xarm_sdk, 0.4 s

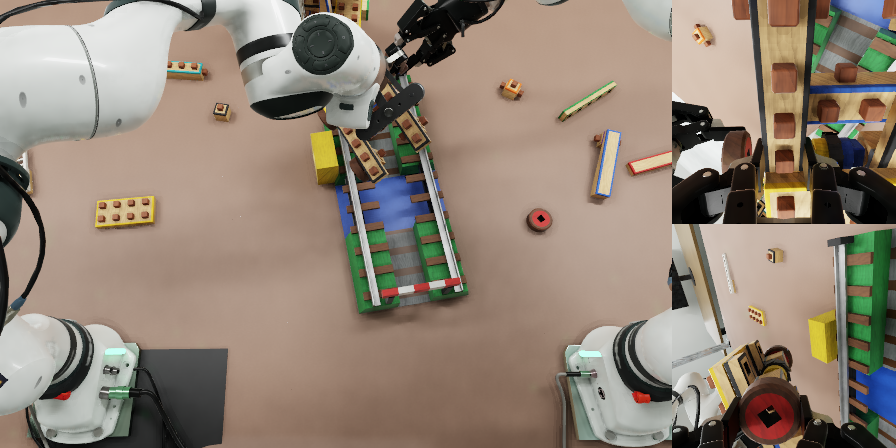R 524 -90 274, -41 76 -50, -4 -56 -82, 52. L 465 -54 277, 46 -27 -84, -41 78 -47, 32. Camera -93 19 1035, 35 1 -94, 0 -100 -1
right.set_servo_cartesian([524.4, -89.7, 274.0, -121.4, 15.0, 19.2])
right.set_gripper_position(497)
left.set_servo_cartesian([465.5, -54.2, 277.5, -150.7, 14.5, -144.3])
left.set_gripper_position(304)

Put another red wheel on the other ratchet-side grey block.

right.set_servo_cartesian([524.8, -88.1, 275.5, -121.3, 15.0, 19.5])
right.set_gripper_position(110)
left.set_servo_cartesian([465.4, -54.0, 277.7, -150.8, 14.5, -144.3])
left.set_gripper_position(4)
